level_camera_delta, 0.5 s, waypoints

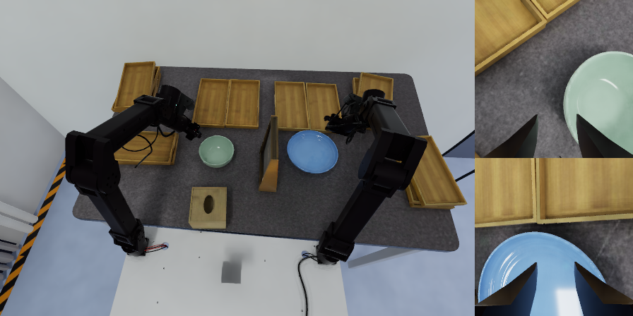R 348 742 554, -32 86 40, 92 38 -8, 31. L -156 726 532, 44 86 26, 72 -16 -68, 31. Camera 834, -1 86 50, 100 1 0

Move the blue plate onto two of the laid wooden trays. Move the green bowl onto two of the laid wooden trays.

R560508427487489520501 L507506485498508499501
